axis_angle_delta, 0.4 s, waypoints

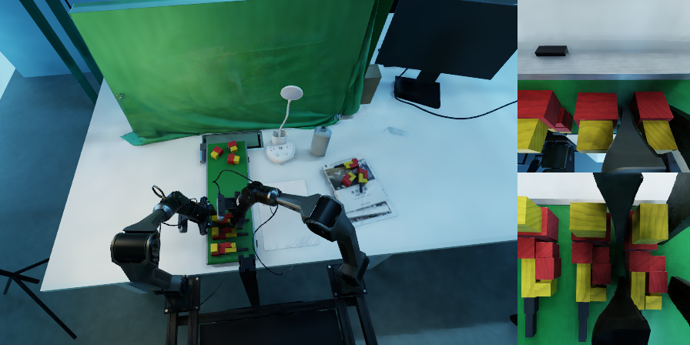R 243 104 55, 2 41 -91, 100 2 3, 50. L 233 167 55, 1 -50 -86, 100 2 0, 37. Camera -173 15 1040, 53 -3 -85, -8 -100 -2

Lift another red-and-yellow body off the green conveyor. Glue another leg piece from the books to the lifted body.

right position: -0.1 -0.9 2.2; rotation: -0.91 0.39 0.16 0.7
left position: 0.0 1.1 2.1; rotation: 0.83 -0.56 0.03 0.5; gripper: 3.7
